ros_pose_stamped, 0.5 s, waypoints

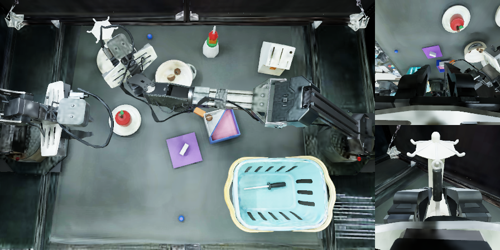R 251 201 144, 76 54 -36, 59 -81 2, 14. L 5 227 243, 0 -50 -86, 100 0 -1, 24. Camera -120 0 850, 21 0 -98, 0 -100 0
right_pose: {position: {x: 0.2514, y: 0.2011, z: 0.1436}, orientation: {x: -0.783, y: -0.260, z: -0.540, w: 0.169}}
right_gripper: {position: 0.0138}
left_pose: {position: {x: 0.0046, y: 0.2274, z: 0.2431}, orientation: {x: 0.682, y: 0.683, z: -0.186, w: 0.182}}
left_gripper: {position: 0.0235}

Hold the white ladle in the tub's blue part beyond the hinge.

right_pose: {position: {x: 0.2331, y: 0.1943, z: 0.1529}, orientation: {x: -0.782, y: -0.258, z: -0.540, w: 0.175}}
right_gripper: {position: 0.0000}
left_pose: {position: {x: 0.0048, y: 0.2276, z: 0.2429}, orientation: {x: 0.682, y: 0.683, z: -0.185, w: 0.183}}
